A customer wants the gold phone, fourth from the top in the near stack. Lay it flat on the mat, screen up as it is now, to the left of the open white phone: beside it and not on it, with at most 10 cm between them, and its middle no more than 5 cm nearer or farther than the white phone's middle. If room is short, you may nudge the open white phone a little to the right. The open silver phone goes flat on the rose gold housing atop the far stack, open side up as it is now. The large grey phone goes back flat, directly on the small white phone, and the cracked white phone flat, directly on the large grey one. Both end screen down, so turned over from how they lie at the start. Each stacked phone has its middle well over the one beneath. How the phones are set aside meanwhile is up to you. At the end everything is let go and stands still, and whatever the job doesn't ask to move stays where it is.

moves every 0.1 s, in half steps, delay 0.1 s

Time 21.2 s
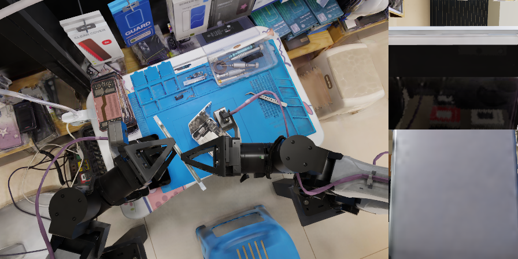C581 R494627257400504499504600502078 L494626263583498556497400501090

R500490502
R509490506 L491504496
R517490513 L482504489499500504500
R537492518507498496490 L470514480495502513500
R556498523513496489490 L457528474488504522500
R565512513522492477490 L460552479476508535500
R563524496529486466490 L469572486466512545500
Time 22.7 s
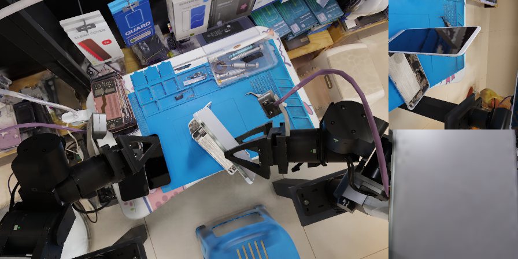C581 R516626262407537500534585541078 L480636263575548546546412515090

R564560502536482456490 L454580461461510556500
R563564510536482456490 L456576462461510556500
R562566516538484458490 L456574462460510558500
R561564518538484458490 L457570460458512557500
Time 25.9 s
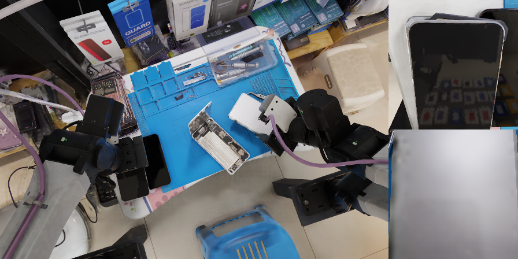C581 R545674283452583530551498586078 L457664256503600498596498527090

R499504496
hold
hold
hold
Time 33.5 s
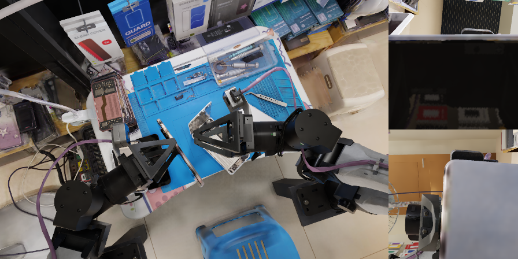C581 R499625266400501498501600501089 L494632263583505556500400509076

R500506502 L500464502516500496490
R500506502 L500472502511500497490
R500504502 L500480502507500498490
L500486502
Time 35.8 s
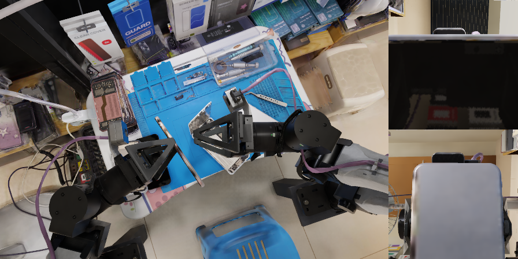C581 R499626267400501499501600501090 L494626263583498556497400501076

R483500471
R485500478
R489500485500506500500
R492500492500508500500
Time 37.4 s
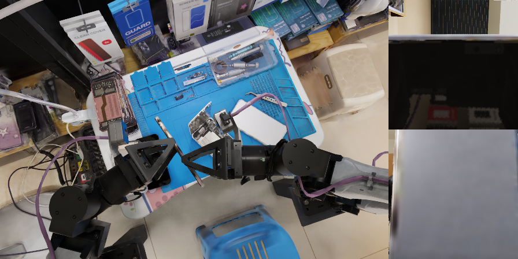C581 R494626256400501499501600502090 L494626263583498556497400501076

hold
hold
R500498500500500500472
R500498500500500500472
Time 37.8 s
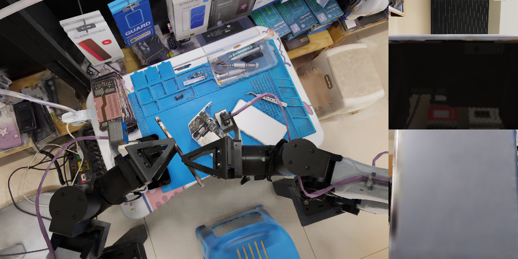C581 R494626256400501499501600502083 L494626263583498556497400501076

R500498500500500500485
R500498500500500500487
R500498500500500500487
R500496500500500500487
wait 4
L500502500500500500515
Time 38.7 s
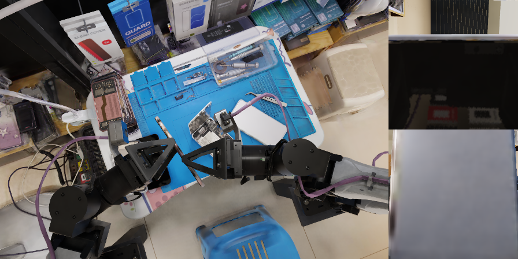C581 R494626256400502499501600502076 L494626263583498556497400501076

L500502500500500500515
L500502500500500500512
R498488501
R498488501
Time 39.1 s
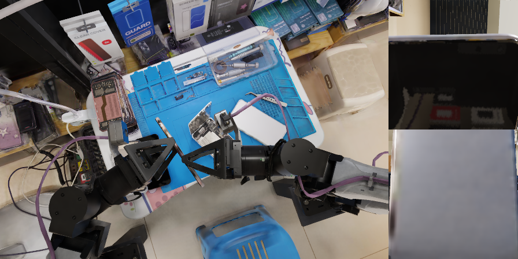C581 R494628256400504499504600501076 L494626263583498556497400500090

R498488501
R507488506 L491504494
R517488513503500503490 L483506487497500503500
R532490519508500494490 L468514479493502513500
R546496522512502485490 L458528471488504522500
R548506512516500469490 L462550472478510536500
R543516503519500457490 L471566476470514544500
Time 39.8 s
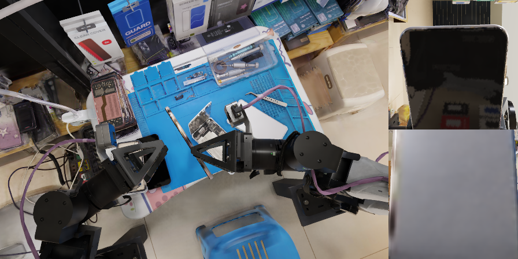C581 R498625260400504503504600504076 L489624262582499558500400499090

R537524501522500448490 L477572478467516549500
R538528506523500444490 L476582471464516553500
R541536510524504440490 L474588464461516554500
R546538512524506440490 L471588461459516554500
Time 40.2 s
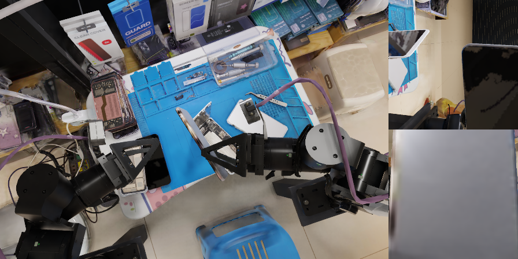C581 R504623260402521504522596515076 L484629262581521555522403506090

R548536512524508440490 L467586460461514554500
R550530513525508442490 L463582459463514555500
R551526511527506443490 L461578459463514555500
R551526511527506443490 L461574461465514557500
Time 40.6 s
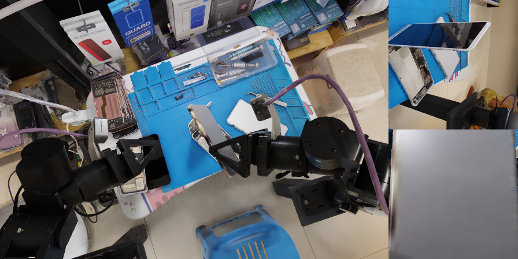C581 R511626262413548513550583526076 L479640261574552544549415519090

R552530513527508443490 L459570458465512557500
R552536515528508441490 L459568458465512557500
R553538518528510441490 L460564457465514555500
R555536520527510443490 L457562458465514555500
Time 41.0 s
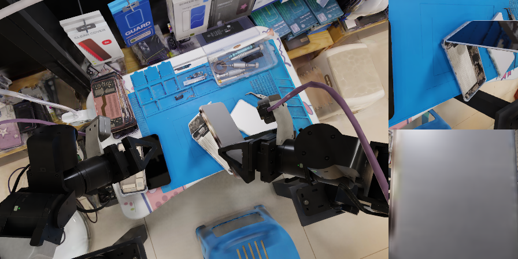C581 R517628263426564521567566533076 L474648259561572535567431526090

R557532521529512443490 L455560457465512555500
R558528523529512445490 L455556457465512557500
R556526523529512445490 L455552457465512555500
R554522524528512449490 L457546460468510552500
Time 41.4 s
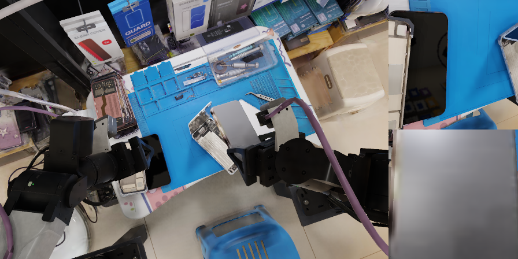C581 R525633264448579533583539539076 L468657257539590520585456530090

R546518520523512458490 L461536461473508542500
R543514519522510464490 L464530462474508537500
R538510520518510470490 L470522465477508533500
R534506519518510472490 L474520466478508529500
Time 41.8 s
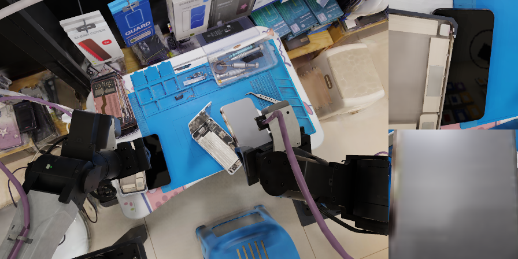C581 R530636266463583541589519541076 L463662256522597512592476530090

R531506516517510473490 L476518465478506527500
R528504513514510477490 L476514465479504524500
R529506514514510477490 L478514465479504524500
R529504516514510477490 L478514465478504523500
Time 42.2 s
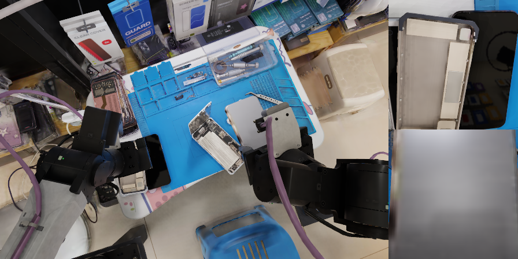C581 R532637267472584546591508541076 L461665256512599508595486528090

R525502515513510481490 L482510466481504518500
R522500512510508486490 L484506467482502514500
R518498511509508490490 L486502467485502511500
R516498510508508492490 L488500466483502508500
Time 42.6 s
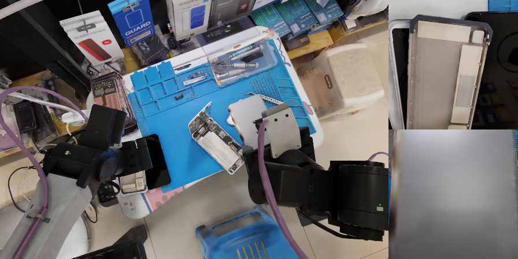C581 R534637267477584549592502540076 L460666256507600506596492528090

R516498510506508491490 L490500466483502508500
R514498510506506491490 L490500466484502506500
R513498507506506493490 L493502469486502507500
R509500506503504495490 L494502476488500505500
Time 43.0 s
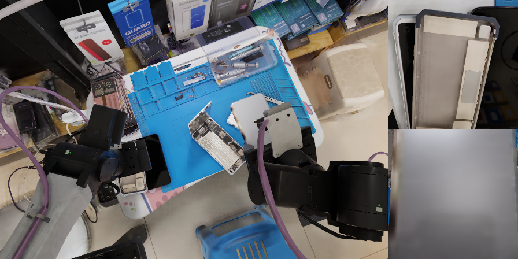C581 R535637268479584551592499538076 L459666254505600503596495527090

R505500503 L496502483491500502500
L496500491
hold
hold
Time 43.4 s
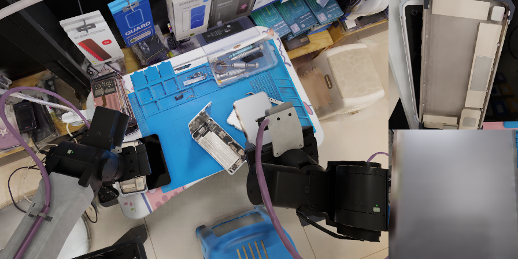C581 R536637269482583552593497537076 L458667251503600498596498527090

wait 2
L501508504502502500500
L503516505502504500500
L504536509502510500500
L501552511500514500500
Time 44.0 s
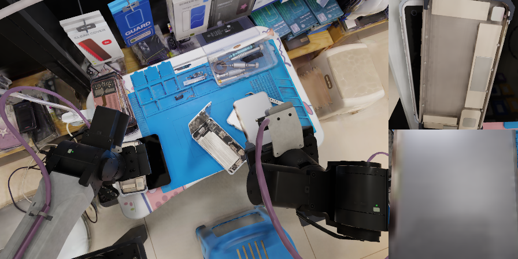C581 R536637269482583552593497537076 L459667251503600498596498527090

L500552506500514500500
L499550504500514500500
L501540504502514499500
L499540504502512499500
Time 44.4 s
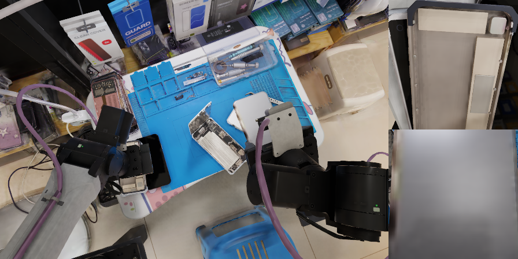C581 R536637269482583552593497537076 L459673253503600498598498521090

L500536500502510499500
L500530498502508500500
L499526496
L498526493
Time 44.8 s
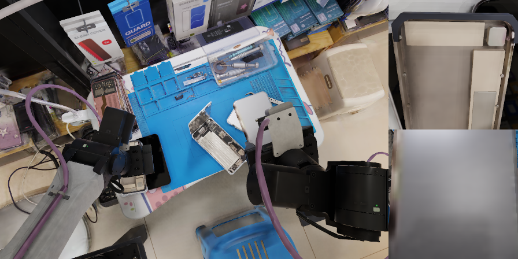C581 R536637269482583552593497537076 L459677254503600499599497517090

L496530491
L497528489
L496524491
L496518491
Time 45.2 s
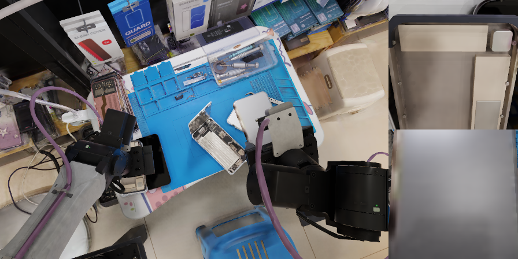C581 R536637269482583552593497537076 L459680253503600499599497516090

L496514493
L496514491
L496512491
L497512489
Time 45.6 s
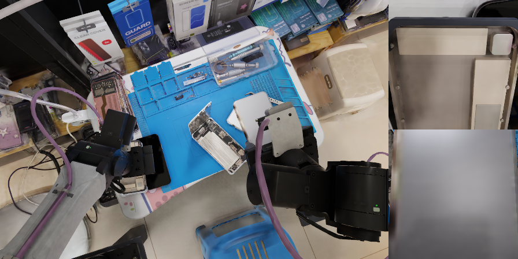C581 R536637269482583552593497537076 L459680254503600500599497516090

L496510491
L497506495
hold
hold
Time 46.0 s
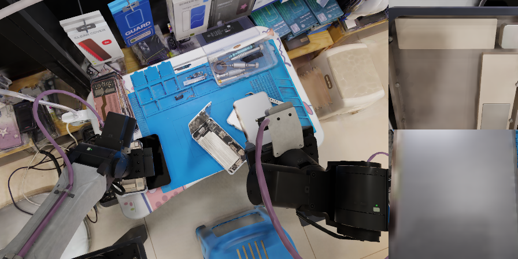C581 R536637269482583552593497537076 L458681252503600499599498515090

hold
hold
L500500500498500500460
L500500500498500500460
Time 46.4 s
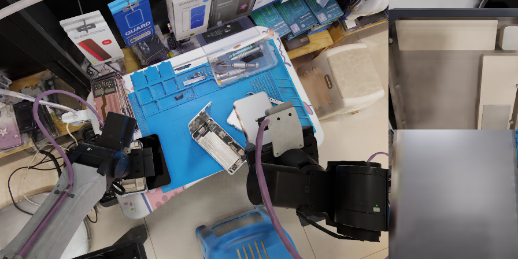C581 R536637269482583552593497537076 L458681253503600499599498515090

L500500500498500500479
L502500499498500500487
L502500499498500500487
L500500500499500498487
L500490500
L502480499
L499452504
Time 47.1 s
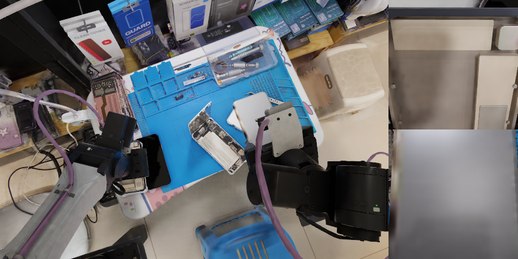C581 R536637269482583552593497537076 L458682252502600499599498515063

L497426512
L490410541503498497490
L481404559505494497490
L474424570501494496490
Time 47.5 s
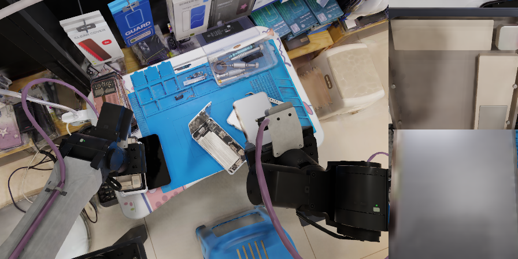C581 R536637269482583552593497537076 L458675254502600496599499515063

L470454569497494497490
L473478557492496498490
L472486559492496498490
L474484568497496497490
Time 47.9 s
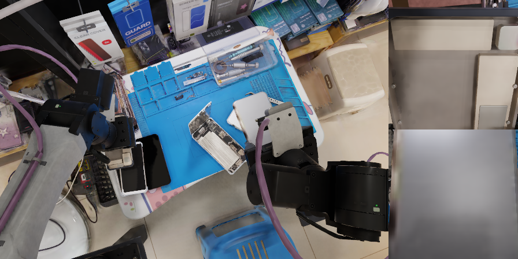C581 R536637269482583552593497537076 L453666269503600497598498519063

L475484574499494496490
L472488575499494496490
L473490572497494495490
L477490566497494495490
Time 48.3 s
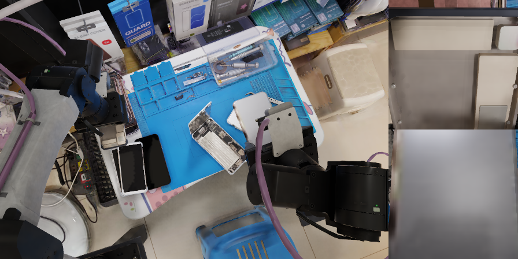C581 R536637269482583552593497537076 L448666282503600496597498523063

L486490540499496496490
L489496526
L491500520499498496490
L490504530
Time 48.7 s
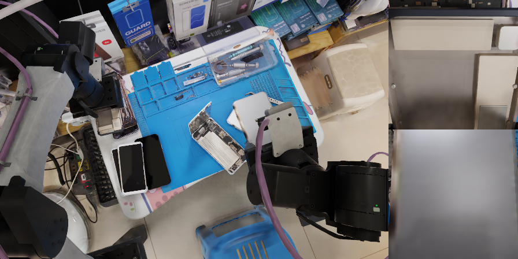C581 R536637269482583552593497537076 L446667289504600494597497524063

L492502525
L497504514501496496490
L500502506
L500506508
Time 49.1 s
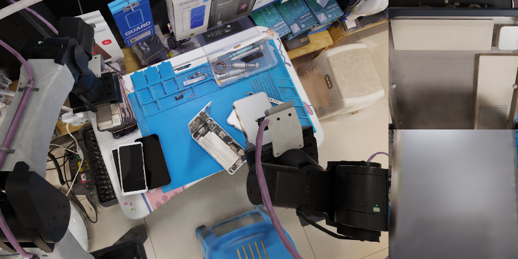C581 R536637269482583552593497537076 L444670292505600493597497525063

L500508508
L498510508
L499514506
L499516504
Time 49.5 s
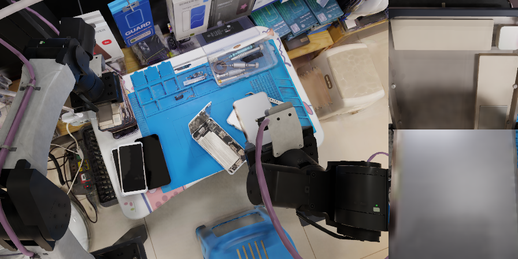C581 R536637269482583552593497537076 L445671292505600493597497525063

L499514504
L499508504
L499504504
hold
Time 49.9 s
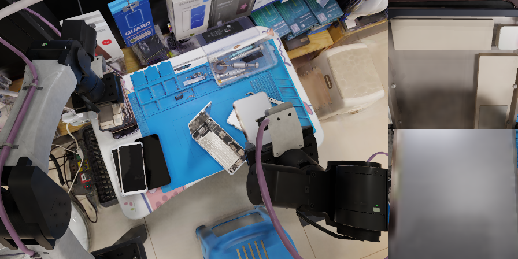C581 R536637269482583552593497537076 L444673292505600493597497525063

hold
L500498500502498499528
L499496498502498499528
L500484500504498499519
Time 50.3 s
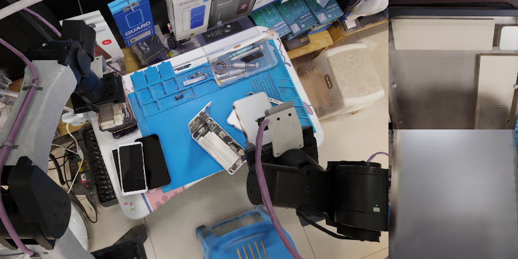C581 R536637269482583552593497537076 L444673293506600494597496525071

L501470504508498500500
L502448499518500501500
L506428491527500501500
L515424467534502505500
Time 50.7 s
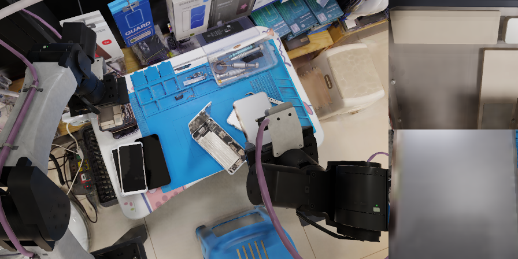C581 R536637269482583552593497537076 L445673291506600494597496525090

L524432455540504506500
L527450451537504508500
L530466454537504508500
L528474456539504508500
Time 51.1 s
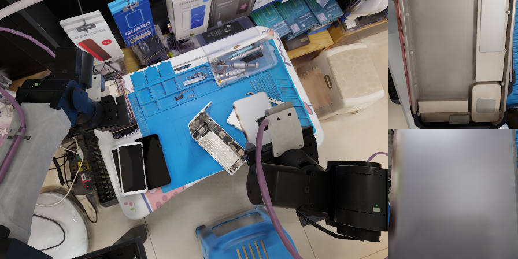C581 R536637269482583552593497537076 L447666279505600505597494522090

L528478449539502510500
L521474476533500508500
L520476480537500508500
L520486472539498508500
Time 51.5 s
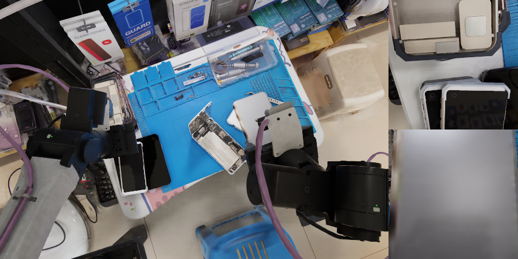C581 R536637269482583552593497537076 L451666267502599516598495518090

L524494446541500509500
L520484470536500505500
L516484488538498504500
L514488493536496505500
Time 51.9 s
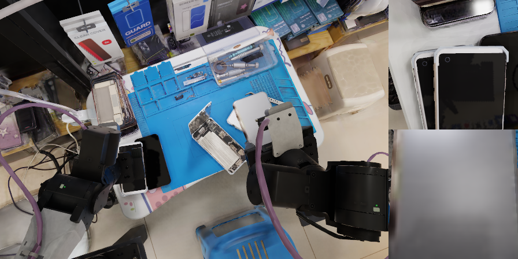C581 R536637269482583552593497537076 L454668257499596528599497514090

L518494480534498505500
L514488485532496504500
L510486494531494502500
L508484502527494501500
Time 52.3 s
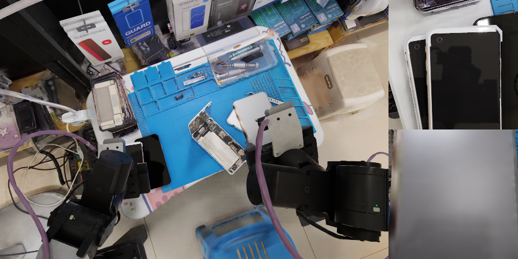C581 R536637269482583552593497537076 L457670251498593537599498511090

L505486503523494500500
L507484506521494499500
L508486502521496499500
L508486502520496501500
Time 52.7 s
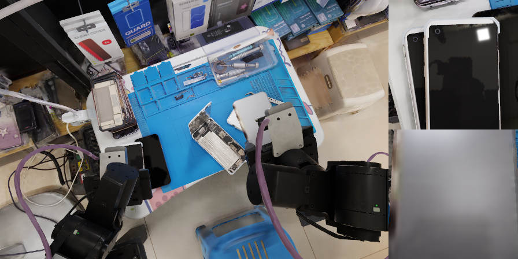C581 R536637269482583552593497537076 L458670248497591542599499511090

L506486500520496501500
L505484505519494499500
L501484511517494498500
L500484515515494498500
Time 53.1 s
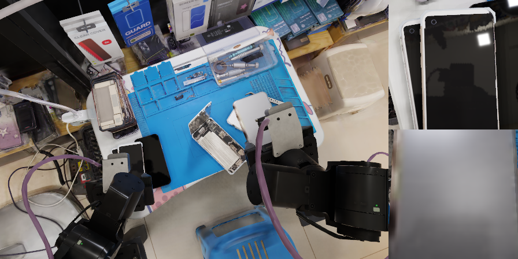C581 R536637269482583552593497537076 L458671246496589545599499510090

L502484515513496497500
L504484516513496497500
L505484514513496497500
L503486511511498499500
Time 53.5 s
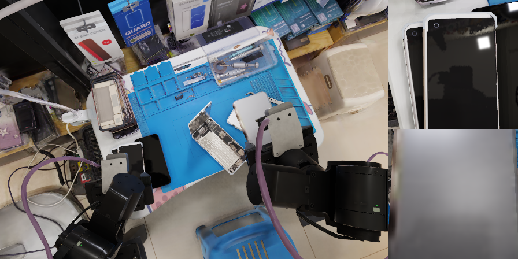C581 R536637269482583552593497537076 L458671247495588547599499511090

L502490509506498500500
L499496504
hold
hold
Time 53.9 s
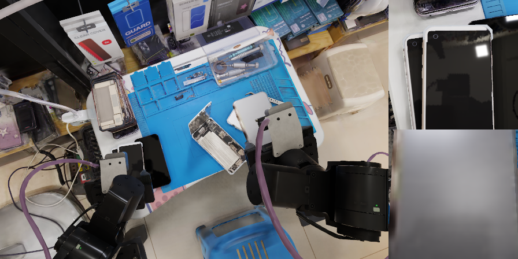C581 R536637269482583552593497537076 L459669248495586551599498513090

hold
L502508500
L503514503
L505534505
L505548505
L504544507
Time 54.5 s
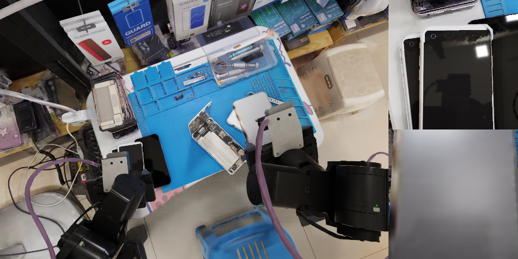C581 R536637269482583552593497537076 L459672248495586550599498513090

L506534510
L507524514505498495500
L505524512
L504524507
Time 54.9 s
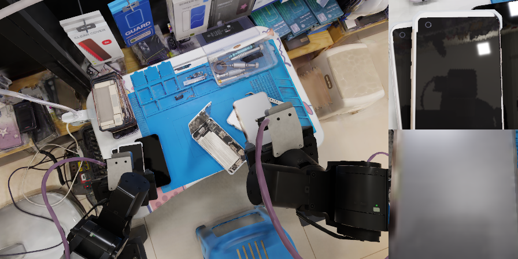C581 R536637269482583552593497537076 L459678249495587550599499513090

L502516507
L501514504
L500514502
L499520498
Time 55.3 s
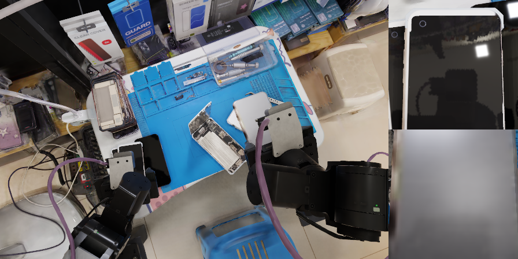C581 R536637269482583552593497537076 L460681250495586551599497513090

L497518495
L499514498
L498508500
L500506500
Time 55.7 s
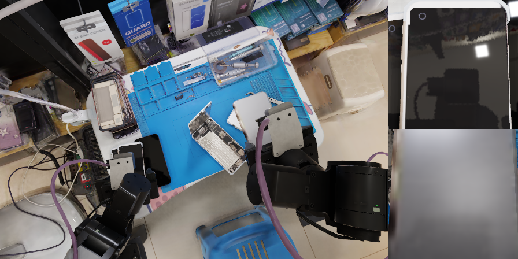C581 R536637269482583552593497537076 L459683249496586551599497513090

L499506498
L497506495
L497508495
L497506495
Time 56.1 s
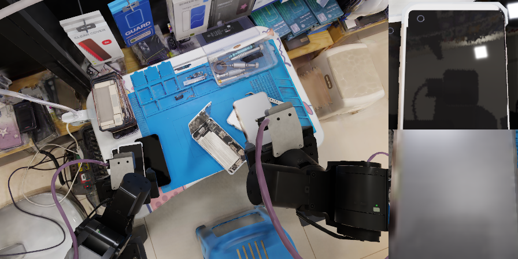C581 R536637269482583552593497537076 L459683249496586551599497513090

L499504498
hold
hold
L500502500500500500462
